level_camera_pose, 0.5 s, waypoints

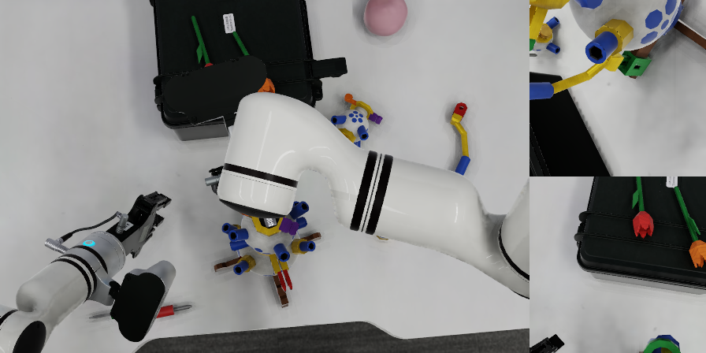R -20 784 225, -6 96 26, 95 -2 30, 9. L -151 909 201, 32 77 55, -38 64 -67, 29. Camera 977, 0 96 27, 100 0 0
R495696306494596526595498530009 L462727300532577555462564433029

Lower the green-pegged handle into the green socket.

R495699307494597525596498529000 L462727300532577555462564433030
